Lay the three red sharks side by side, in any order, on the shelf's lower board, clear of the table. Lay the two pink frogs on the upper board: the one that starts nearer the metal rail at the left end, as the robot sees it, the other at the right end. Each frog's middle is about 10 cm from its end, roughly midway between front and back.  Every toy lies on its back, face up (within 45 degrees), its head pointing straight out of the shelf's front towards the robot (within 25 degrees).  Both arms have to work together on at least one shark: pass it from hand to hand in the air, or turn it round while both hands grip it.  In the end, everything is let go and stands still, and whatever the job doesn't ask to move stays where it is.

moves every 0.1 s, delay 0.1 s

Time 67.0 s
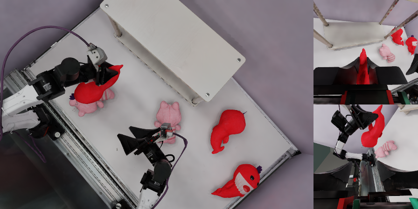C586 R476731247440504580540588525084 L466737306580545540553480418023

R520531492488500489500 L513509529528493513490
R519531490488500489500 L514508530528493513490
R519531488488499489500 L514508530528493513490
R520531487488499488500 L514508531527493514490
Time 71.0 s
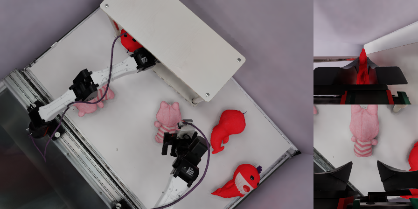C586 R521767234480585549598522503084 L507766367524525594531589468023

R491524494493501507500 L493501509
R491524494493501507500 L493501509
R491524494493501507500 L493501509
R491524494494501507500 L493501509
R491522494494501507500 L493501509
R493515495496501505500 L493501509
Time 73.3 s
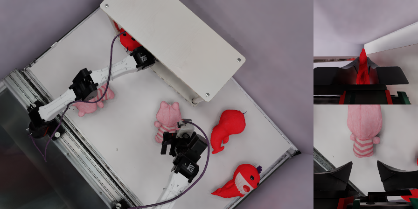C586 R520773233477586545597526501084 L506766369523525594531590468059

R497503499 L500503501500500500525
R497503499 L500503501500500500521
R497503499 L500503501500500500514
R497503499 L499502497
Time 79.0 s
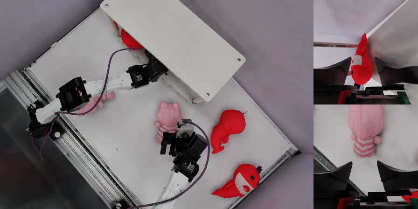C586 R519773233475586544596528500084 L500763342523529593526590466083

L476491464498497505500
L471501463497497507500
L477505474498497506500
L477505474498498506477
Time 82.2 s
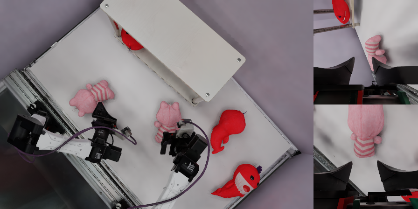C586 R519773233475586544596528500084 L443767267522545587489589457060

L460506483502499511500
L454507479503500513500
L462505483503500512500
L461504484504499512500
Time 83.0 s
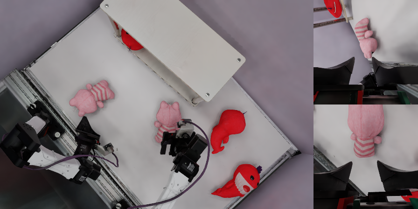C586 R519773233475586544596528500084 L425771252525548584479587456060

L461503494508497513500
L460503496510497514500
L462503500510498513500
L467503506511497512500
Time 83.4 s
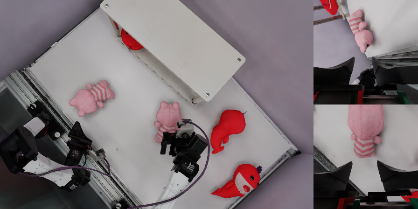C586 R519773233475586544596528500084 L417773248524549584476587456060

L470502511511497512500
L477500510510497511500
L484499512510497510500
L490499513509498509500
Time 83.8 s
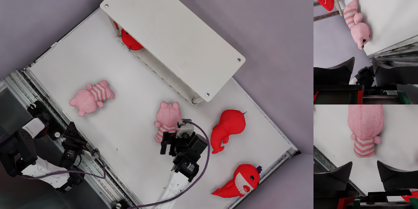C586 R519773233475586544596528500084 L412774249522548585474587457060

L493499516509498509500
L494500516508499508500
L497501516508499508500
L498500517508499507500
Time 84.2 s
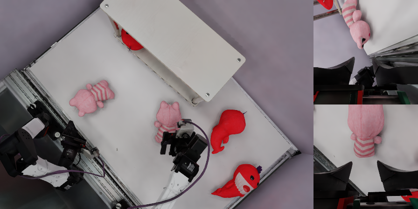C586 R519773233475586544596528500084 L411776251520547586473587459060

L499498514507500507500
L499497512507500507500
L500495510507501507500
L499495509507501506500
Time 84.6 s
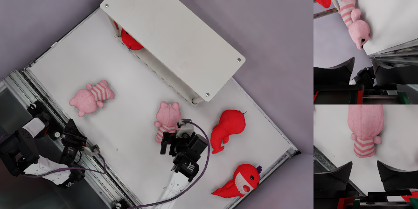C586 R519773233475586544596528500084 L411777252519548586473587458060

L499494509508501506500
L499494509508501506500
L498494509508501506500
L498494509507500506500
L498494509507500507500
L498494509507500506500
L498494509507500506500
L498494509507500506500
L498494509507500506500
L498494509507500506500
L498494509507501506500
L498495507507501506500
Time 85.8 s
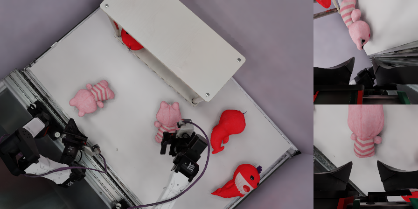C586 R519773233475586544596528500084 L411776253519547586472587459060

L498495505506501505500
L498496504505501504500
L498496503504500504500
L498496503504500504500
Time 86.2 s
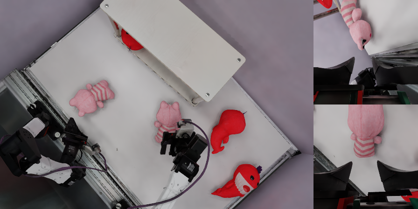C586 R519773233475586544596528500084 L411776254519545587470587461060

L498496503504500504500
L498496503504500504500
L498497503504500504500
L498497503504500503500
L498497502503500503500
L499497502
L499497501
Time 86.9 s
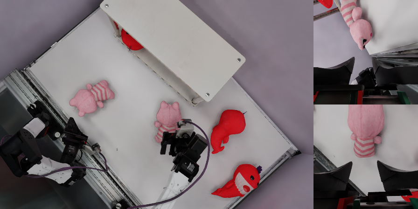C586 R519773233475586544596528500084 L411776254518544588469587463060

L499497501
L502501511
L505504522501499502500
L506509529
L509512527
L511513519497503497500
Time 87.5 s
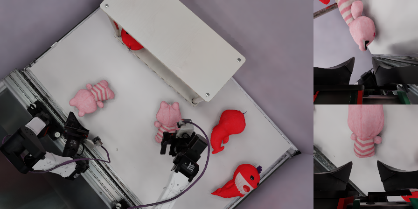C586 R519773233475586544596528500084 L410777263512541590466587465060

L511511511497504496500
L511510508497503496500
L510509506497503496500
L509509507497502496500
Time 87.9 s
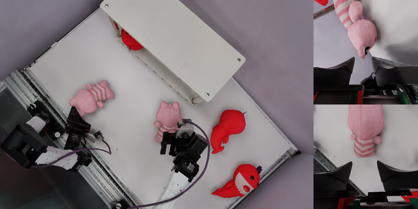C586 R519773233475586544596528500084 L412779267513542590465587465060

L508508507497502496500
L508507506498502496500
L508506503498502496500
L508505503498502496500
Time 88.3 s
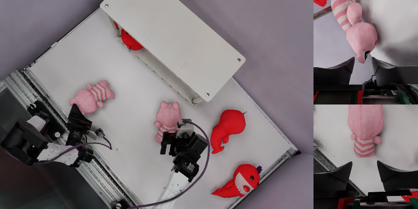C586 R519773233475586544596528500084 L412781270514542590465587465060

L508506504498502496500
L506505503498501496500
L506504501498501496500
L506502498498501495500
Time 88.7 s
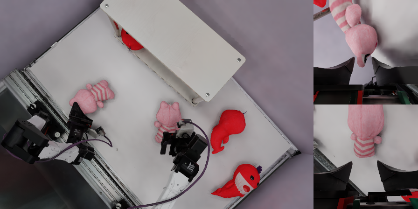C586 R519773233475586544596528500084 L413782271514542590464587465060

L506502498498501495500
L505502498498501496500
L505502498498501496500
L505502498498501496500
L505502498498501496500
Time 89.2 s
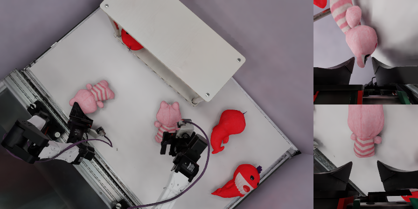C586 R519773233475586544596528500084 L413782271514542590464587465060

L504501498498501496500
L504501498498501496500
L504501498498500496500
L504502498498500496500
L504502498498500496500
L504502498498500496500
L504502498498500496500
L504502498498501496500
L504501498498500496500
L503501498498500497500
L503500499
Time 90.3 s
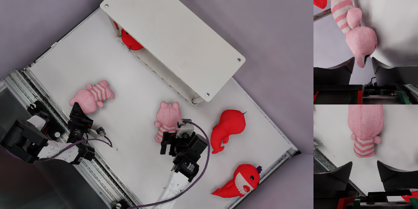C586 R519773233475586544596528500084 L413782271515543589466587464060

L502500499
L503500499
L503501499
L502501499
L502501499
L502500499
L502500499
L502500499500501498460
L502500499500501498460
L502500499500501498460
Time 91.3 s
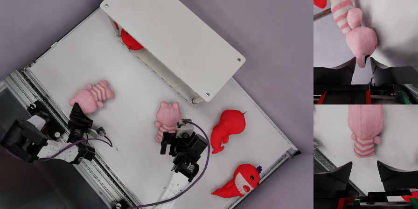C586 R519773233475586544596528500084 L414782271515543589466587464022

L501501498499500498477
L501502498499500499482
L501502498499500499485
L501502498499500499486
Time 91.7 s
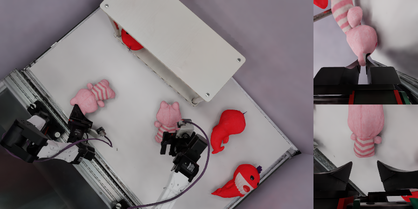C586 R519773233475586544596528500084 L414782271516542589466587464013

L501502498499500499487
L501502498499500499488
L501502498
L501502498
L501501499
L501501499
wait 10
L501496499
L501491499
L500483499
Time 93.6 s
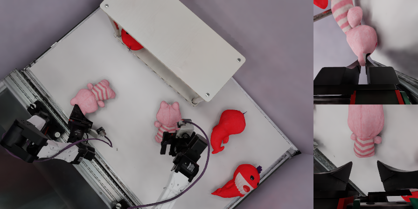C586 R519773233475586544596528500084 L414782271516543589468587464012

L500475499
L499468500
L496463502502500504490
L494470504504500506490
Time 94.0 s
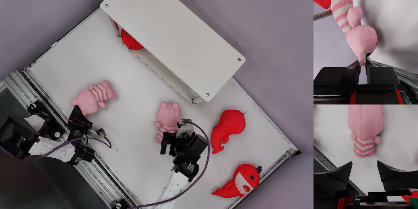C586 R519773233475586544596528500084 L416776270519545587473588460012

L492478504504500507490
L493486504505500507490
L494490504504500507490
L495491503504500506490
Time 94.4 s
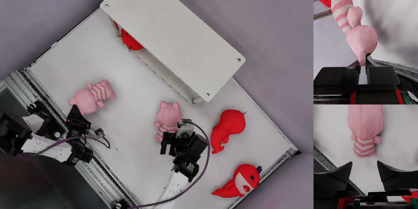C586 R519773233475586544596528500084 L415773270518545587472587461012

L496491503504500505490
L496491503504500505490
L496491503504500505490
L496492503503500505490
L496492502503500505490
L496492503503500505490
L496492502503500505490
L496492503503500505490
L496492502503500505490
L496492503503500505490
L496492502503500505490
L496492502504500505490
L496492502504500505490
L496492503503500505490
L496492503503500505490
L496492503503500505490
L496492502503500505490
L496492502503500505490
L496492502503500505490
L496492502503500505490
R502491495 L500485504499500501490
R505482490 L504479505495500497490
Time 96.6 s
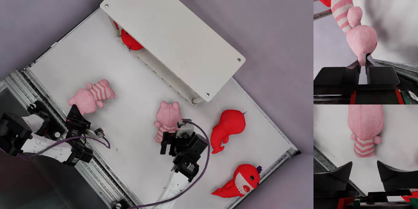C586 R519773233475586544596528500084 L415772270517545588471587461012

R502489494 L509472506489499490490
R500495500 L512467508485499487490
R498499505 L512466510484499487490
R498501507 L513468509483500487490
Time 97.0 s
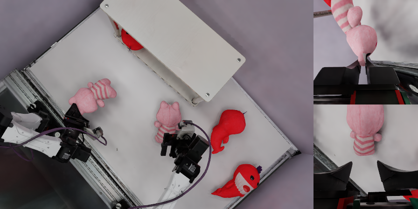C586 R519773231474586543596529499084 L418763272524554580485584448012

R498501506 L516470507483501486490
R498501505 L519471506483502485490
R497501504 L521471505482502484490
R496502503 L523470505482503482490
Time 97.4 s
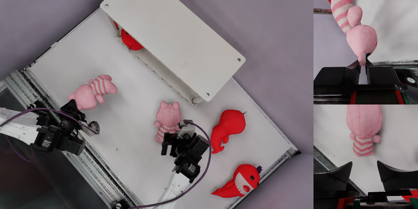C586 R520773232475586544596528499084 L420753275532563570498575434012

R496502502 L524469504481503481490
R496502502 L526468503481504480490
R496502502 L528467503481504479490
R496501502 L530467503481504477490
